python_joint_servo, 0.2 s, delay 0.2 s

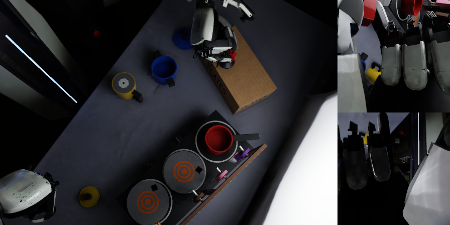R joints 27 -34 56 27 -96 -141, 320 -284 202, -43 -31 -85, -1 -94 35, 90, tips 39 129 71, 43 9 79, 22 74 7, 36 73 -8, 46 74 -26. L joints 63 -38 72 46 -64 85, 467 314 157, 33 5 -94, 15 -99 0, 12, tips 47 -88 63, 46 -48 67, 24 -71 8, 36 -69 -6, 50 -67 -21. Camera 542 -80 833, -16 23 -96, 82 58 0
right.servo_j([0.474, -0.586, 0.984, 0.477, -1.672, -2.465])
right.gripper.move(0.090)
right.move_thumb(0.039, 0.129, 0.071)
right.move_index(0.043, 0.009, 0.079)
right.move_middle(0.022, 0.074, 0.007)
right.move_ring(0.036, 0.073, -0.008)
right.move_little(0.046, 0.074, -0.026)
left.servo_j([1.102, -0.668, 1.264, 0.810, -1.125, 1.484])
left.gripper.move(0.012)
left.move_thumb(0.047, -0.088, 0.063)
left.move_index(0.046, -0.048, 0.067)
left.move_middle(0.024, -0.071, 0.008)
left.move_ring(0.036, -0.069, -0.006)
left.move_little(0.050, -0.067, -0.021)

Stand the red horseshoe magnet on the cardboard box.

right.gripper.move(0.095)
right.move_index(0.043, 0.010, 0.079)
left.servo_j([1.111, -0.732, 1.368, 0.752, -1.104, 1.466])
left.gripper.move(0.000)
